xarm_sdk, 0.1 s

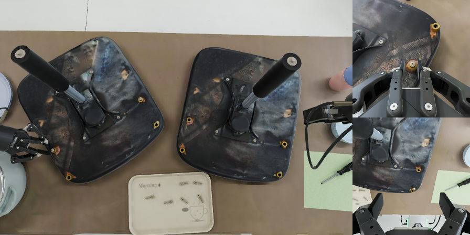R 530 -345 344, -5 -2 -100, 2 -100 2, 88. L 457 440 94, -21 -62 -75, -89 44 -12, 26. Camera 450 15 874, 15 -1 -99, 1 -100 1
right.set_servo_cartesian([529.6, -344.8, 344.3, 179.1, 2.8, 1.2])
right.set_gripper_position(850)
left.set_servo_cartesian([456.9, 439.8, 94.2, -171.3, -40.3, -122.1])
left.set_gripper_position(256)

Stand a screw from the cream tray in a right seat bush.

left.set_servo_cartesian([455.5, 439.6, 96.2, -171.5, -40.1, -121.6])
left.set_gripper_position(250)
